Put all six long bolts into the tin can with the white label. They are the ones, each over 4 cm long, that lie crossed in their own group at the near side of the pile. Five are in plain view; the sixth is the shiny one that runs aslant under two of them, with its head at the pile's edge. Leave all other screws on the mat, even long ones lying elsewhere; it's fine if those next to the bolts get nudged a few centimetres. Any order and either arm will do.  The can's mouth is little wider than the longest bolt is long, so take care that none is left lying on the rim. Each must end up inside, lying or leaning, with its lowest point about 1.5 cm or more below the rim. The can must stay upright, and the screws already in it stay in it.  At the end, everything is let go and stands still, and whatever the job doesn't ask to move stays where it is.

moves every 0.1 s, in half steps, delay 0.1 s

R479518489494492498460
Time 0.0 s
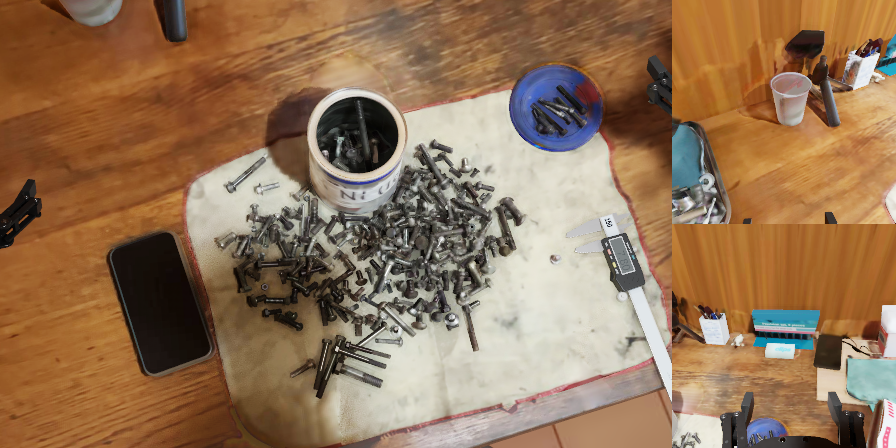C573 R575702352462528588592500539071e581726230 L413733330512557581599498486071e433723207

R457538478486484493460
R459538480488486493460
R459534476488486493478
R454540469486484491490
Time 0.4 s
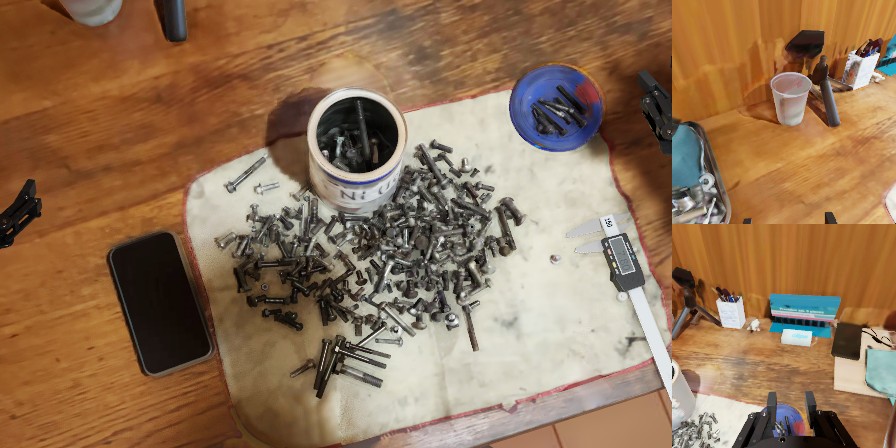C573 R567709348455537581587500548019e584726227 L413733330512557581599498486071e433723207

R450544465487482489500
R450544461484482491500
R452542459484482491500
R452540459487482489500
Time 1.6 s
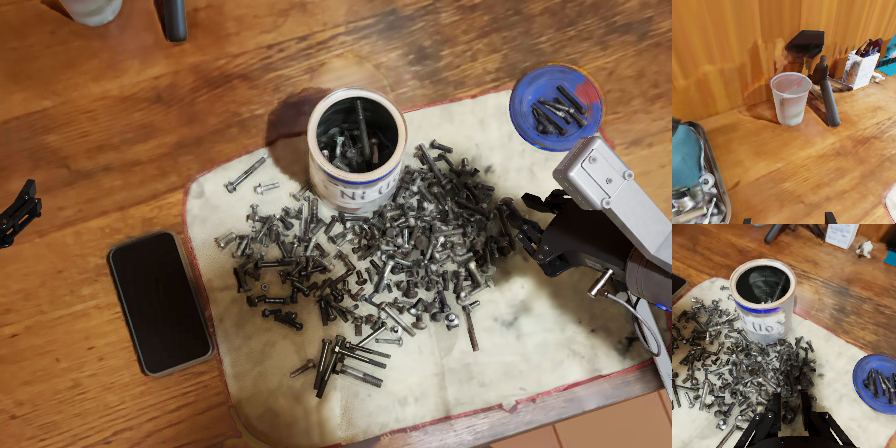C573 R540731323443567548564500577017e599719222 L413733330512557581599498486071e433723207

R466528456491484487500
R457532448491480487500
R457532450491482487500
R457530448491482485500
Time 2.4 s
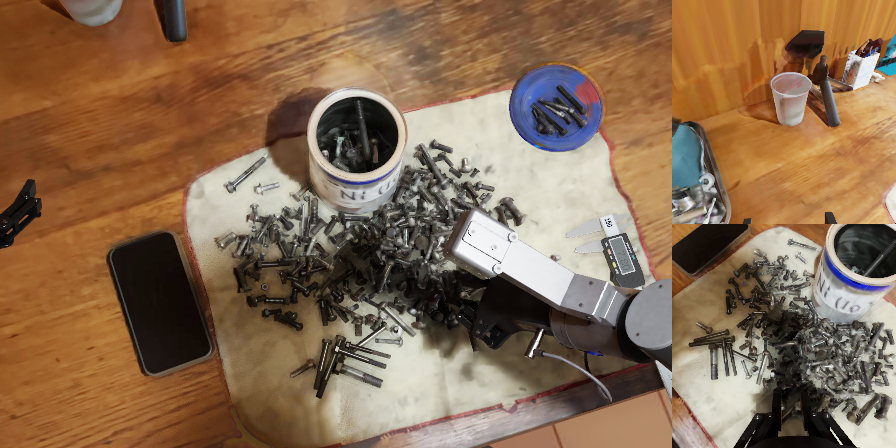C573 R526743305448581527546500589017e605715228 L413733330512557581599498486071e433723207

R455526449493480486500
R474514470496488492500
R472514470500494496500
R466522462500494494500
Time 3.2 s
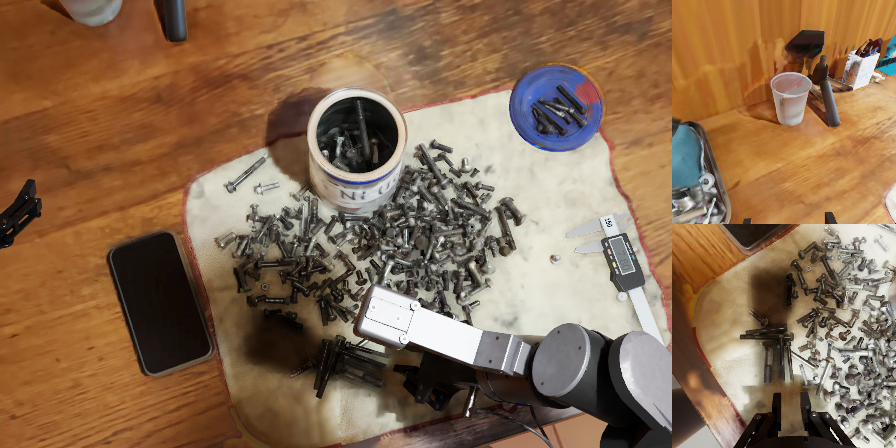C573 R514751291454587517535500594017e598720228 L413733330512557581599498486071e433723207

R481510479
R485508483
R487506487
R489504487
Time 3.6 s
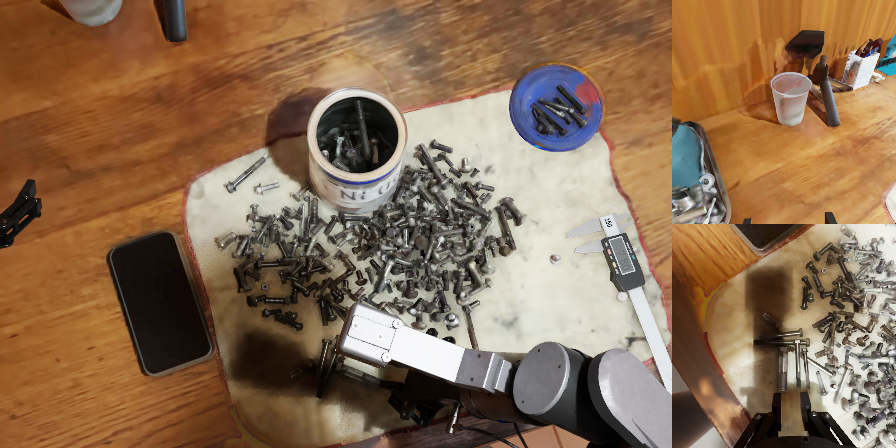C573 R511752288453587517534500594017e595721225 L413733330512557581599498486071e433723207

R491506489
R491506489
R491506489
R492504494
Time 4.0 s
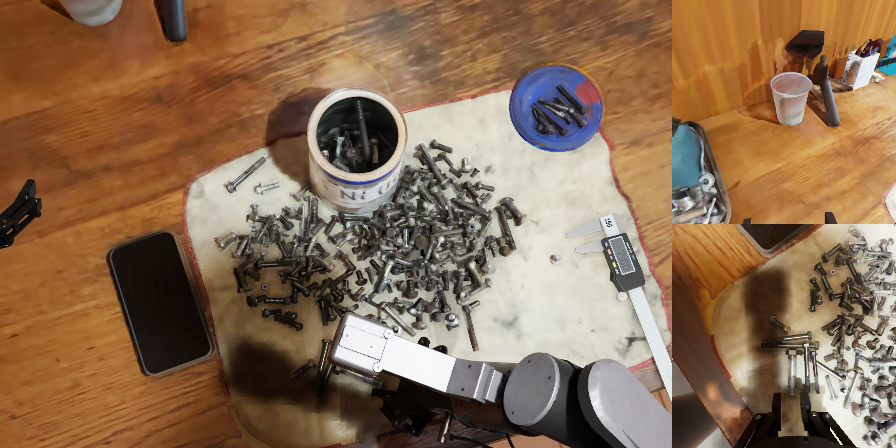C573 R509753286453587517535500594017e594722224 L413733330512557581599498486071e433723207

R496502496
hold
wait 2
R496500504
R492502508502502498500
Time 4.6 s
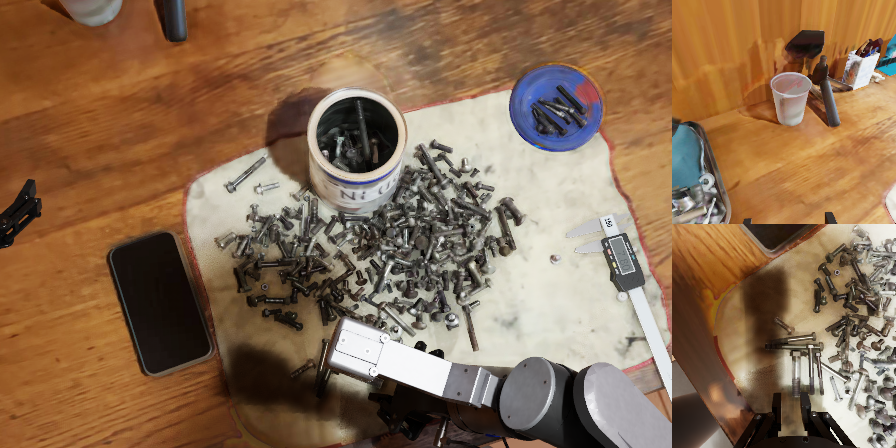C573 R509754286453587517535501594017e593722223 L413733330512557581599498486071e433723207

R489502509
R486504503
R490506507
R492506508
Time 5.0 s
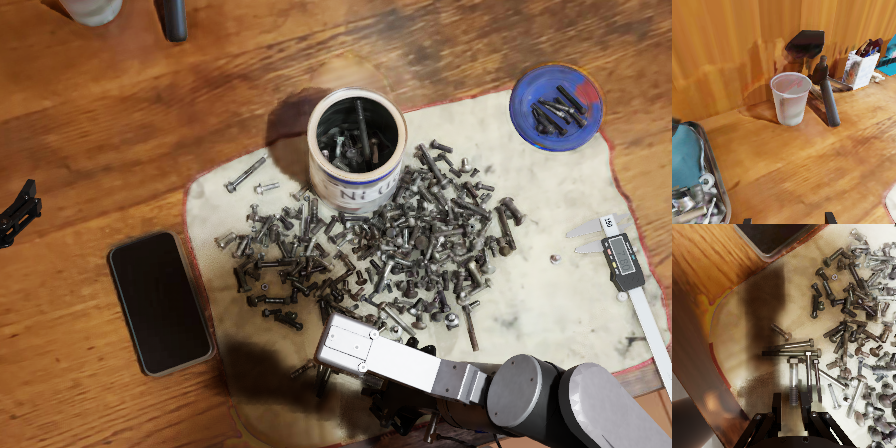C573 R507755287454587518535500594017e590723224 L413733330512557581599498486071e433723207

R494508508
R496510506
R496510504e502500504
R496512502e504498502
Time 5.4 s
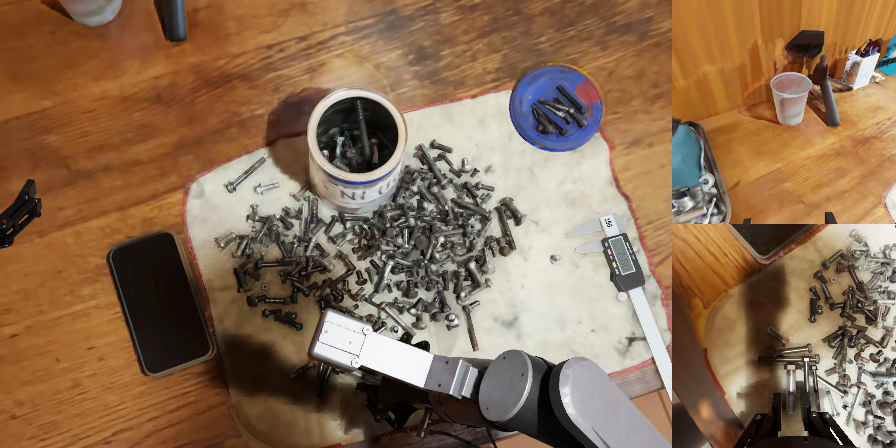C573 R505756288454587518535500594017e589724224 L413733330512557581599498486071e433723207

R500514502
R500514500
R500512498
R500510498
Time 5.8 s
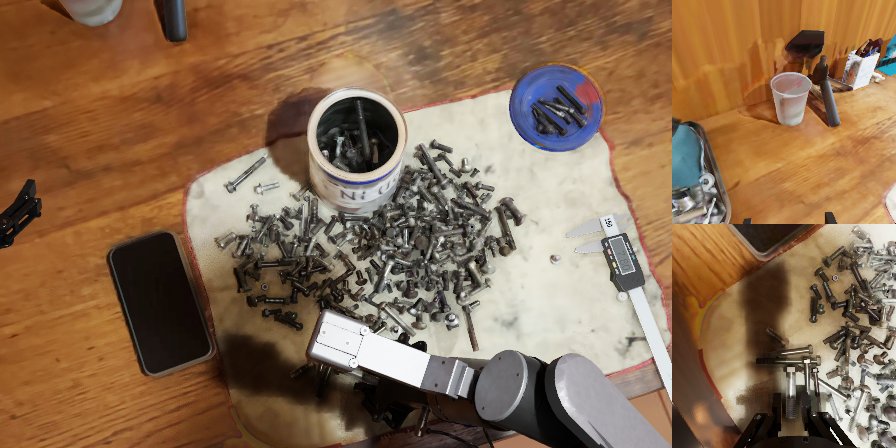C573 R505759289454587518535499594017e589724223 L413733330512557581599498486071e433723207

R500510500
R500508500
R500508500
R498508500
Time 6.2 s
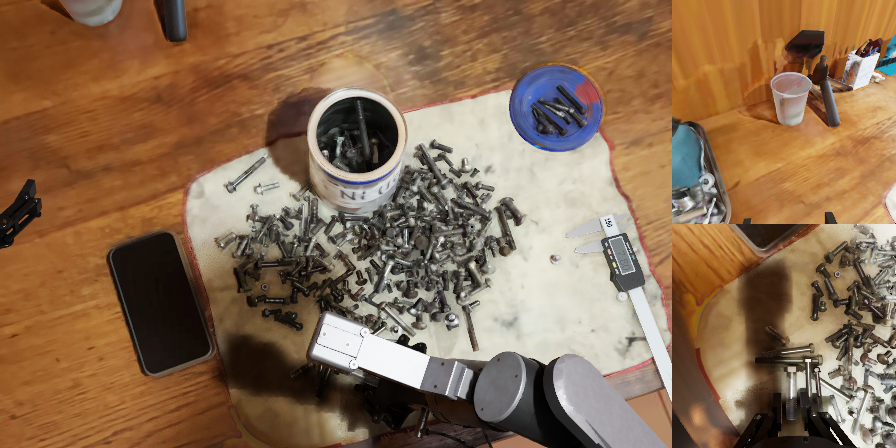C573 R505760289454587518535499594017e588724222 L413733330512557581599498486071e433723207

R500508500
R500508500
R500508500
R500500500
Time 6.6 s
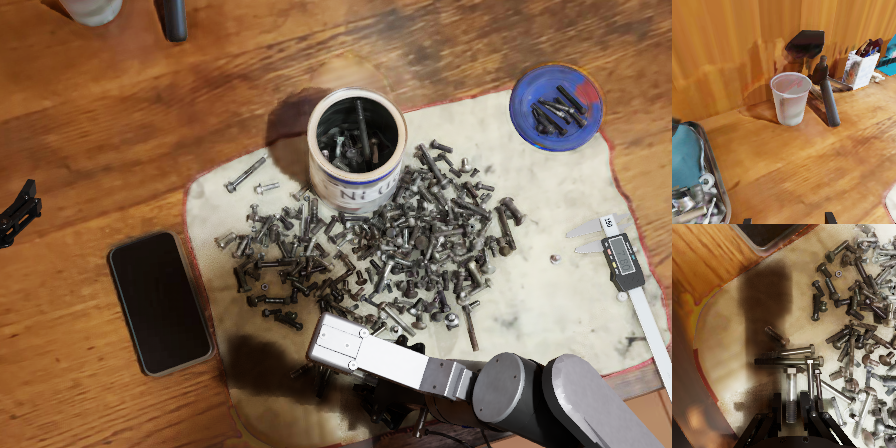C573 R505761289454587518535499594017e588724221 L413733330512557581599498486071e433723207

R500500500
hold
hold
R500502500
